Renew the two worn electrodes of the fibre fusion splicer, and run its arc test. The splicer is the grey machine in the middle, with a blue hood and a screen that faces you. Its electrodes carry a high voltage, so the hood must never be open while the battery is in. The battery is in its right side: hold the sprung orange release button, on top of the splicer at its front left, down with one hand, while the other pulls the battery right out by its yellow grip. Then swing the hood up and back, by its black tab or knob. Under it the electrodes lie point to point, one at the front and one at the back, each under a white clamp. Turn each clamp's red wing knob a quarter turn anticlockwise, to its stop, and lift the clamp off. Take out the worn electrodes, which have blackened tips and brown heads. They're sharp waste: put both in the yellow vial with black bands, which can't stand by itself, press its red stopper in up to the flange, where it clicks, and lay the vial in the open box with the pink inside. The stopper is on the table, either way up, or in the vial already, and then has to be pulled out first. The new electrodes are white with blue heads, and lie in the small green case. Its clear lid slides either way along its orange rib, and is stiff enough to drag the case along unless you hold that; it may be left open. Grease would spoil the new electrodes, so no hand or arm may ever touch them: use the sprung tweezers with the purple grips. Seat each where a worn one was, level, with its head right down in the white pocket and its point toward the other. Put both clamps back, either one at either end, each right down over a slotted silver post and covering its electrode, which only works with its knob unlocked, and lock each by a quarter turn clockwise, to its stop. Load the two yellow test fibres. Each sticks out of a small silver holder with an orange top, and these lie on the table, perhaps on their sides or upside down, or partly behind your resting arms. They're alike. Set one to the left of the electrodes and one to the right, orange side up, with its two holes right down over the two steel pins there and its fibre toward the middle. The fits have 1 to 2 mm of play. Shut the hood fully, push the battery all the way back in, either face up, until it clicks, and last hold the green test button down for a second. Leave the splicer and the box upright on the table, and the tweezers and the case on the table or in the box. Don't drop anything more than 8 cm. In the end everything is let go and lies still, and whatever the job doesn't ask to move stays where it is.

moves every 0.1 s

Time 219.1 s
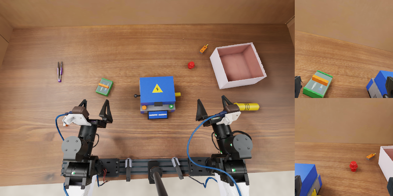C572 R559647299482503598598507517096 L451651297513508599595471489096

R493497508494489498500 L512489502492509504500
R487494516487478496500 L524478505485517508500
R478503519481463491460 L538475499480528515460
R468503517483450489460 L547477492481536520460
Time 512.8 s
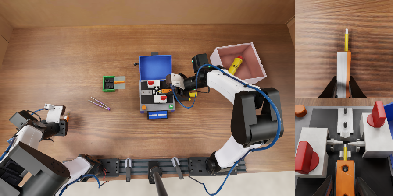C572 R521681317424564497498502600027 L403694282503594533600499494013

R500497501
R500497501
R500497501 L500500500500500500505
R500492504503500500500 L497495502501500501500
R499487507505500501500 L494491505502500503500
R499482509506500501500 L491487507503500504500
R498478511507500501500 L489483508504500505500
R498474510507500501500 L490480507503500504500
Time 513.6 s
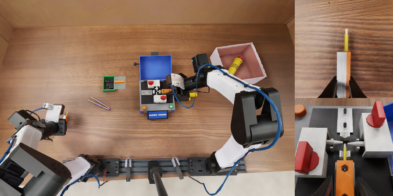C572 R521680318424565498498501600027 L402692282502594534600501494013

R498472511507500501500 L493479506503500503500
R499466510507500501500 L494474505502500503500
R499463509506500501500 L495469504502500503500
R495450504514495495500 L508456517504506498500
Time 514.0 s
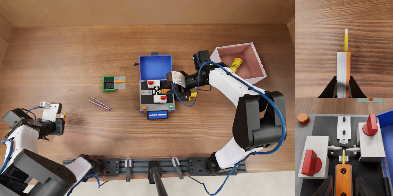C572 R521674318424565498498501600027 L403686282503594533600499493013

R492440499522490490500 L523447529506513492500
R484443490533484483500 L541454543508520486500
R480453483540480479500 L554465550510523482500
R480466476543479477500 L570478540507523479500
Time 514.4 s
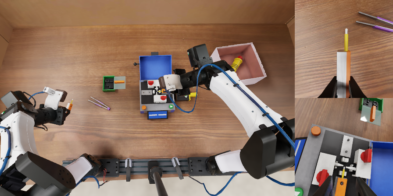C572 R514658312435576507477472593027 L416673293524591533595486472013

R484476473543480476500 L579483529504522477500
R484483475543481478517 L582482518502521477500
R482485479544482479517 L582481514501520477500
R487502489537487483508 L583481509498520476500
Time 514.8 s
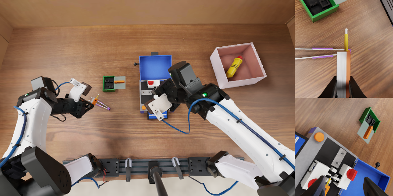C572 R504653302445579528449442564044 L443670298551583522578466448013

R494518497530491487500 L584480506496519476500
R504519503517497490500 L584479510494520475500
R507510501509499492500 L584478513492520475500
R503497503506501497500 L582480516490520475500
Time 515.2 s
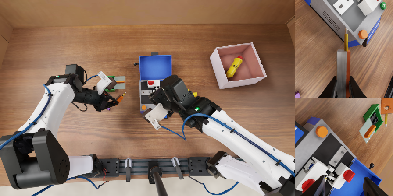C572 R504659301451579538440438550044 L470667300570571499553446434013

R501495502505500499500 L581482516488520476500
R500495501504500500500 L568492512490516480500
R500494500503500500500 L556500508493511483500
R500495499 L533499503495505489500
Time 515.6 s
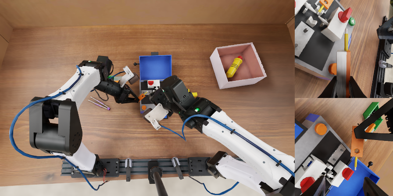C572 R504658302452578540439437549044 L490668302579557477530431434013

R500496500 L518495504498501492500
R500498500 L508492506500499495500
L506493506500499496500
L505494505500500496500
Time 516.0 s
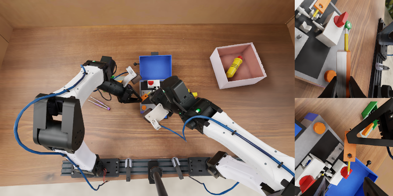C572 R504658302452578541439437548044 L492668303580554476528429435013

L505494505501500497500
L504496503
L503498501
L502499500
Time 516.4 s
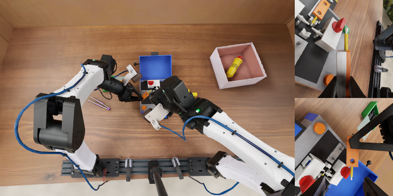C572 R504658302452578541439437548044 L493666304582553476527429435013

hold
hold
hold
R491504505
R482508511
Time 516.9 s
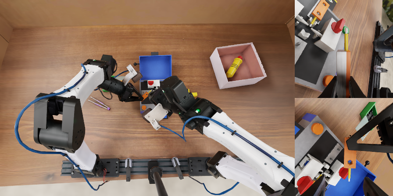C572 R503657302451577541439436547044 L493666303582552476526429435013

R481514513499501500500
R483516514499503499500
R487509514500503501500
R490507512500503501500
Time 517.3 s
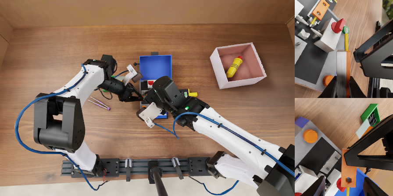C572 R499663305451577541439436547044 L493666303582552476526429435013

R492505510
R494504508
R495503506
R495501506
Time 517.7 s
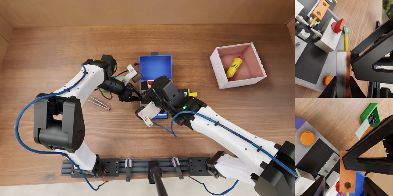C572 R498664306451577541440436547044 L493666304582553476526429435013

R496501506
R496501506
R496500506
R496498505
R497496504
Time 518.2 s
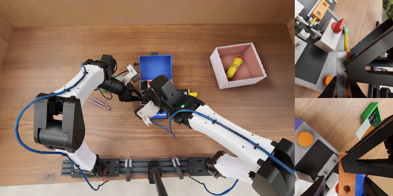C572 R497664307451577541440436548044 L493666304582553476526429435013

R498497502
R499499501
hold
hold
hold
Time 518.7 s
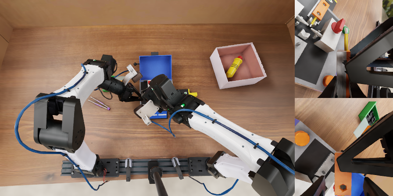C572 R497664307451577541441436549044 L493666304582553476526429435013

R500500500500500500468
R500500500500500500468
R500501500500500500485
R500500500500500500495
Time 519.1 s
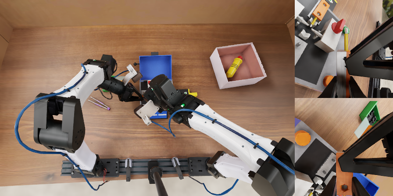C572 R497664307452577541440436549018 L493666304582553476526429434013

R500500500500500500494
R499499500500500500494
R500500500500500500504
R500499500
R500500500
R500499500
R500500500 L500501500499500500523
L500500500499500500523
L500501500499500500513
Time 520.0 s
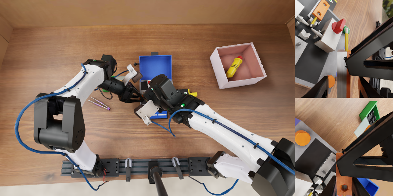C572 R497664307452577541440436549018 L493667304582553476526429435034

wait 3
L498499502501499500500
L496499504501498500500
L493498505
L491498506500497500500
L490496506
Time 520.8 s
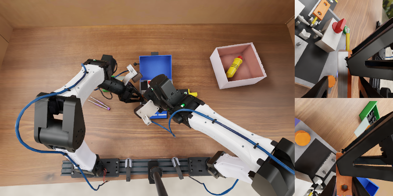C572 R497664307452577541440436549018 L493667304582552476527429435035

L488495506
L485493507
L482492508
L475488510503499499500
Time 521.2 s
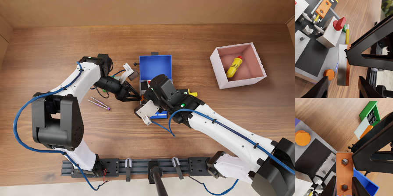C572 R497664307452577541440436549018 L489664304582552475528427438035

L470484512504500499500
L477489511506500499500
L486495509508501499500
L493499503505501500500
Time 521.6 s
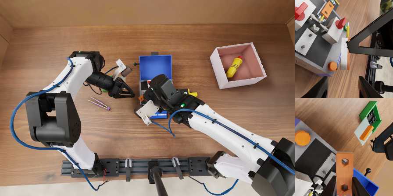C572 R497664307452577541440436549018 L484661307582552477528428437035

L494499503503501500500
L495499503
L495499503
L495500502
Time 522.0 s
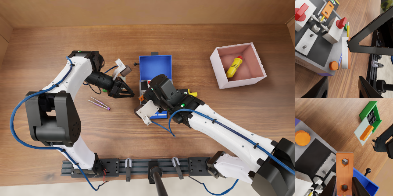C572 R497664307452577541440436549018 L483661307582552477527429435035

L497500501
hold
hold
hold
L494484499505492506500
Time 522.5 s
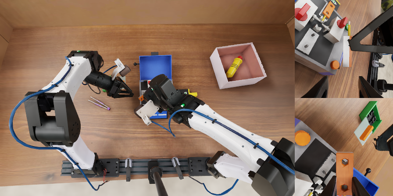C572 R497664307452577541440436549018 L483661308582553478528430434035

L487468499509484512500
L475464494513474521500
L466470489512467526500
R520490505492508497500 L460487487506461531500
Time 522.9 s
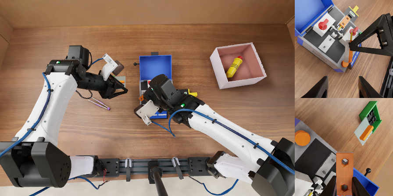C572 R498664306453579540440438550018 L476648308572569511554455429035

R541480510485515495500 L455498490501458533500
R531483521475528495500 L453503495499456535500
R511491528469536497500 L452504498499456536500
R487512527462541501500 L458514493498462531500
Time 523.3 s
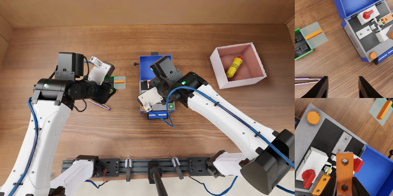C572 R505660312471592525451463579018 L464645306536587535587482455035

R480526524459546504500 L461522487498467527500
R484533515464542508500 L472520488499477518500
R489536507470537510500 L483512493501485511500
R496522499480524508500 L490505498502491506500
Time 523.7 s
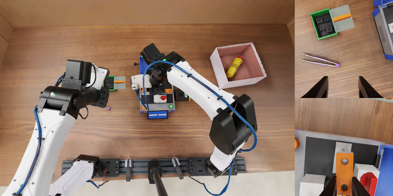C572 R501673317475597503488494599018 L457649303513592538596497474035

R497508498488514506500 L495504497501494503500
R497498499494507505500 L498504497501496502500
R499496500497504504500 L500504497501497501500
R500497500497502504500 L500503497
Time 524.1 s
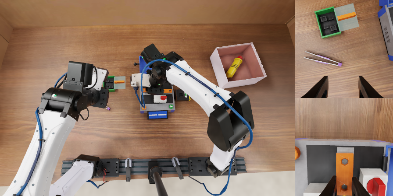C572 R500674317472596499497500600018 L456650303510592539597500477035

R501498500498501503500 L500501498
R501498501498501502500
hold
hold
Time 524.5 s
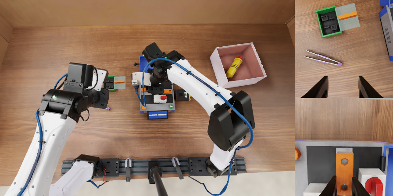C572 R500673317470595499498501600018 L456650302509592539598500478035

hold
hold
hold
R501505500500500505500
R501508501500500510500
